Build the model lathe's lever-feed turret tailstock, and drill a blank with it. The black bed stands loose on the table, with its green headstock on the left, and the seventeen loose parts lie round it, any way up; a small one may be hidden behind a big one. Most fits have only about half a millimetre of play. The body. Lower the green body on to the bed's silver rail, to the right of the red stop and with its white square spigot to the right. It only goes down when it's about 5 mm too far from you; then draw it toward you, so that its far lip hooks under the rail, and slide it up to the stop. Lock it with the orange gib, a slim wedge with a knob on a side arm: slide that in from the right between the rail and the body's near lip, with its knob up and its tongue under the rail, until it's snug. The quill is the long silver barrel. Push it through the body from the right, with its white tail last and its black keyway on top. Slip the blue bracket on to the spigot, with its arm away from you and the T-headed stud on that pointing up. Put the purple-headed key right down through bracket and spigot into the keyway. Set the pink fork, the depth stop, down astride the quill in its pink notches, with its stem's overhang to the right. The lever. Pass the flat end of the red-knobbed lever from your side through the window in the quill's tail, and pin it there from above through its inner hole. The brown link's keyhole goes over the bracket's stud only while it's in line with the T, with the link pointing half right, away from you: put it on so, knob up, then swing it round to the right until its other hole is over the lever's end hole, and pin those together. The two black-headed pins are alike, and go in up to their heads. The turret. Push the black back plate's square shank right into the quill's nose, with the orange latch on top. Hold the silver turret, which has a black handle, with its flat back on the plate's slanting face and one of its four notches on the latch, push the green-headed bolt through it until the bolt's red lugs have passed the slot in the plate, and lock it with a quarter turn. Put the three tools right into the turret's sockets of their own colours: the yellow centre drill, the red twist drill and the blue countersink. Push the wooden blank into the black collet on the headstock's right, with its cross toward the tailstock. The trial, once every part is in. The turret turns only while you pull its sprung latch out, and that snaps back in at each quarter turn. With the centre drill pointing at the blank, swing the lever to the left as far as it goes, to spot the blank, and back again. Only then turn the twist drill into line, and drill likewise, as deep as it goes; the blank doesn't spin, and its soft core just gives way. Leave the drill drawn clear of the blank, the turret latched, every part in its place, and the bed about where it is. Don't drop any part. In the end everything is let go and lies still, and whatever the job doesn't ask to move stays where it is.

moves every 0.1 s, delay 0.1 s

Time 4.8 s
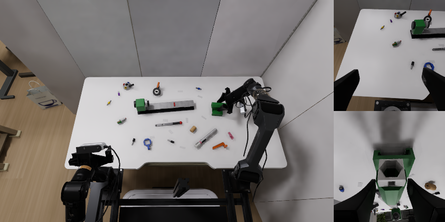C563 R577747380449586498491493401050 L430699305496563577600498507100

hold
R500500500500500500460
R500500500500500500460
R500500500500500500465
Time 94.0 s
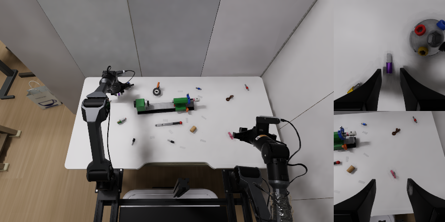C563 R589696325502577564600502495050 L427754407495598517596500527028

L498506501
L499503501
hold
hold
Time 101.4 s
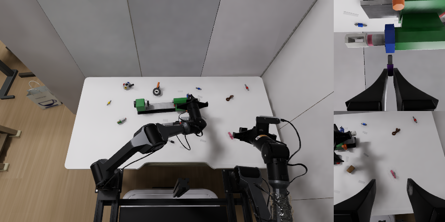C563 R589696325502577564600502495050 L534727387493534594400499492009

hold
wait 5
L501501500
L501502500
L501503500
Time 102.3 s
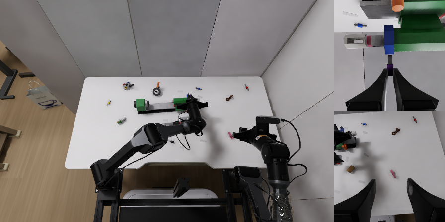C563 R589696325502577564600502495050 L533727387493535593400500492009

L501504500
L501505500
L501506500
L500508500
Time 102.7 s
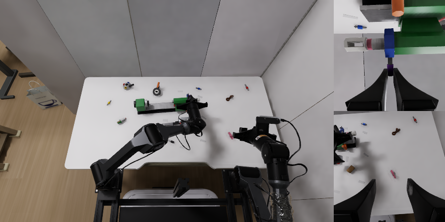C563 R589696325502577564600502495050 L533729387493535593400500492009

L500507500
L501506500
L500506500
L500505500
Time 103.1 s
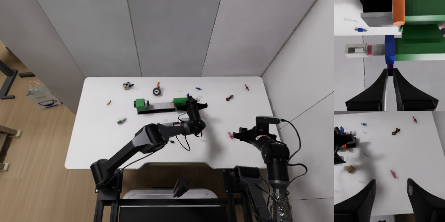C563 R589696325502577564600502495050 L534731387493535594400500492009

L500504500
L500504500
L500503500
L500503500
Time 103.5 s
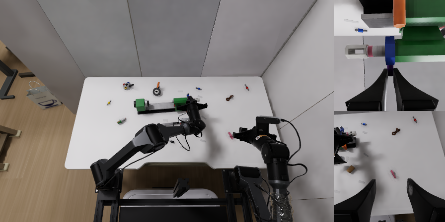C563 R589696325502577564600502495050 L534731387493534594400500492009

L499504500
L499504500
L500503500
L499503500
L499503500
L500502500500499500514
L500501500500499500508
L500501500500500500505
L500495500
L500495500
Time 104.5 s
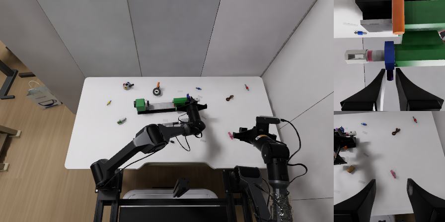C563 R589696325502577564600502495050 L533733387492534594400499492016

L500495500
L500495500
L500496500
L500496500
L500496500
R500505503496498499494 L500488497
R500510505491497498494 L501480493
R500519508484495497500 L491472485497497496500
R500523511479493495500 L482469478494494493500
R500531514472490494500 L463472469488487485500
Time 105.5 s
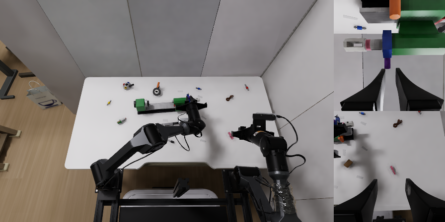C563 R588701327501585553600499499045 L532727385492536593400502490016

R500537516467488493500 L447476464484481479500
R501542518465486492500 L438481462483476474500
R501544519465485491500 L437484463484474472500
R501547521465483491500 L438486465485473472500
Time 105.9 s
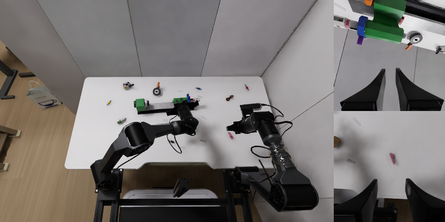C563 R588713332503597523599495511045 L518719375486551585406519473016

R502550522465482491500 L440487467486472472500
R502547522469483492500 L444488468487472471500
R502544520473484493500 L447489469489472471500
R502536516479487494500 L450490469490471471500
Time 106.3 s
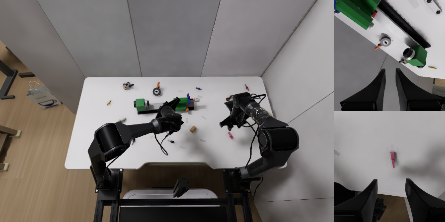C563 R588733341514597480594494534045 L495713362479570568433541438016

R502528513484489495500 L452490470491471471500
R501518509489492497500 L454490471492470471500
R501511506492494498500 L456490472492470471500
R501504502495496499500 L459490474494470472500
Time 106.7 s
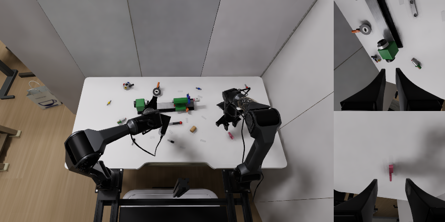C563 R588744346521592466589496545044 L477708352482582555474550417016

R501500500497498499500 L461491475495469472500
R501497499 L463491476496469472500
R501496499 L464491476497469472500
R501496498 L466491478499469472500
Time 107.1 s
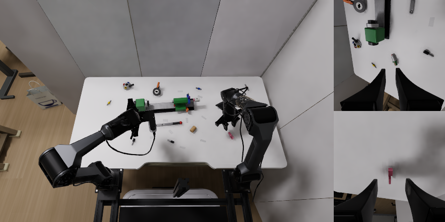C563 R588745346522591464588496547044 L462705343490588546520547414016

R501497498 L468491479500468473500
R501497499 L469491480502468474500
R501498500 L470491482503468474500
L472491483505468474500
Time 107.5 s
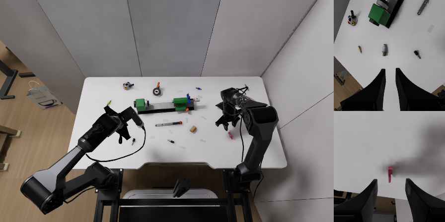C563 R589745346523590463588497547044 L449702335498589546563537431016

L473491484506467475500
L474491485508467477500
L474490486509467478500
L478491489509470480500
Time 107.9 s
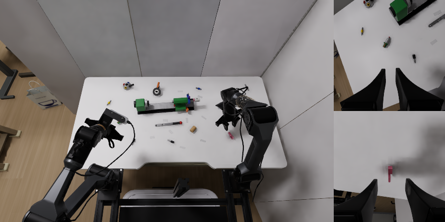C563 R589744346523590463588497547044 L439699329501585552591520464016

L482491491509473483500
L487492494508479487500
L490494496507483490500
L493495498505488493500
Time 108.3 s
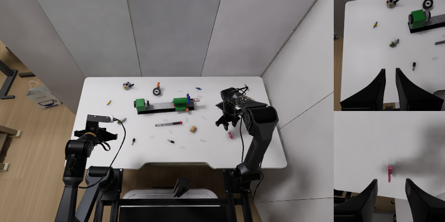C563 R589744346523590463588497547044 L432697325498580560599507493016

L496495500504492494500
L499496502503496496500
L501497502503499498500
L502497503
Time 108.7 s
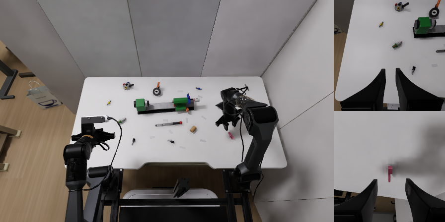C563 R589744346523590463588497547044 L430697323495578562600501506016

L502496503
L502496503
L502496503
L502497503
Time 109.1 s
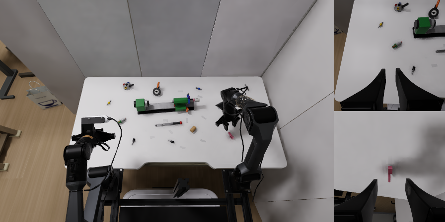C563 R589744346523590463588497547044 L430697323496577563600501506016

L502497502
L501498501
hold
hold
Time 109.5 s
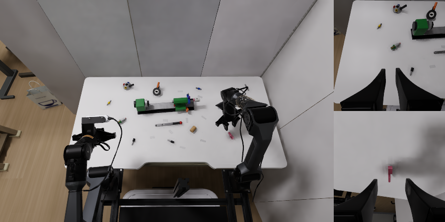C563 R589744346523590463588497547044 L431696324497577564600499506016

hold
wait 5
R500503499499500500480
R501507497498500500480
R503513495497500500491
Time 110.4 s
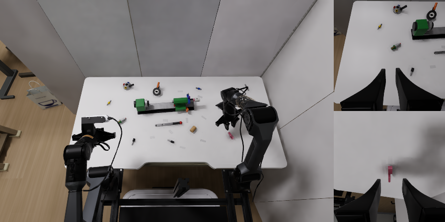C563 R589744346523590463588497547030 L430696324497577564600500506016

R504520493495500499500
R505525491494501499500
R506526490494501499500
R505523490496501499500
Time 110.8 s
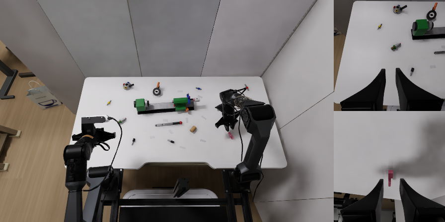C563 R589748345524589460588498548025 L430696324497577564600500506016

R504519491
R503515493
R503512494
R503509495
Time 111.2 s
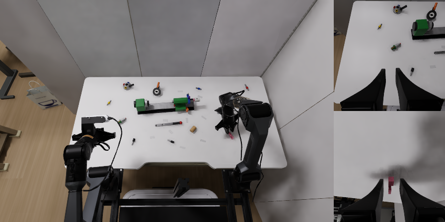C563 R590754343525587458587499549025 L430696324497577564600500506016

R502507495
R502506495
R501505495
R501505495
R501505495
